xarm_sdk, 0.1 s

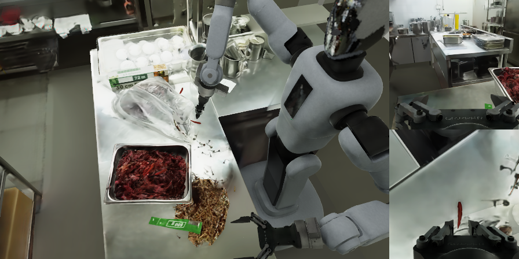R 347 -286 65, 14 -9 -99, 55 83 0, 24. L 424 339 250, 93 -25 -28, -27 -96 -1, 102. Camera 590 505 1091, -16 -56 -81, -96 26 1
right.set_servo_cartesian([347.3, -286.4, 65.0, 179.9, 9.8, 146.3])
right.set_gripper_position(201)
left.set_servo_cartesian([423.7, 338.8, 250.0, -177.5, -73.6, -17.8])
left.set_gripper_position(850)

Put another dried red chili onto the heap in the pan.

right.set_servo_cartesian([347.7, -285.6, 61.7, 179.8, 9.8, 146.3])
right.set_gripper_position(205)
